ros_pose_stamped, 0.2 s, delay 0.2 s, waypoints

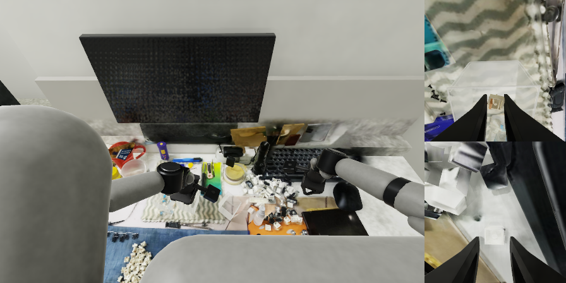R 463 -287 15, 0 0 -100, 89 -45 1, 30. L 402 152 45, -2 1 -100, -96 28 2, 16. Base. Camera 63 62 715, 68 1 -74, 1 -100 0
right_pose: {position: {x: 0.4628, y: -0.2867, z: 0.0151}, orientation: {x: 0.852, y: 0.523, z: 0.001, w: 0.003}}
right_gripper: {position: 0.0297}
left_pose: {position: {x: 0.4017, y: 0.1519, z: 0.0453}, orientation: {x: 0.599, y: -0.801, z: -0.007, w: 0.004}}
left_gripper: {position: 0.0163}
base: {forward: 0.0000, left: 0.0000, turn_left: 0.000}

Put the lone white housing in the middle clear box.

right_pose: {position: {x: 0.4626, y: -0.2856, z: 0.0141}, orientation: {x: 0.853, y: 0.522, z: 0.000, w: 0.003}}
right_gripper: {position: 0.0296}
left_pose: {position: {x: 0.4021, y: 0.1505, z: 0.0436}, orientation: {x: 0.599, y: -0.801, z: -0.007, w: 0.004}}
left_gripper: {position: 0.0000}
base: {forward: -0.0001, left: 0.0000, turn_left: 0.000}
